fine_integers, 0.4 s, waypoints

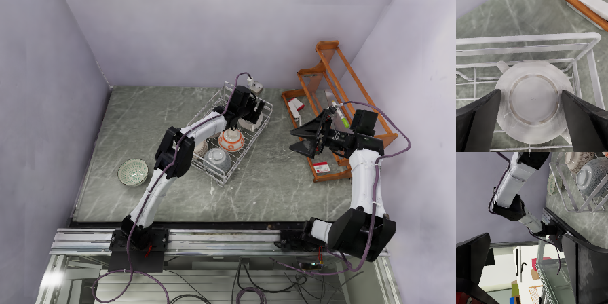R 251 -209 317, 43 89 -18, 7 -23 -97, 90. L 535 -109 115, 71 -53 -46, -60 -80 0, 75. Camera -189 29 957, 52 -4 -86, 0 -100 4
25072,-20882,31671,-17533,2515,-4494,9045,53515,-10918,11521,23190,-7690,14066,7533

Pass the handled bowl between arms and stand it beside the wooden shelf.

25126,-20887,31599,-17483,2519,-4557,9140,53417,-11083,10518,23138,-7841,13886,7471
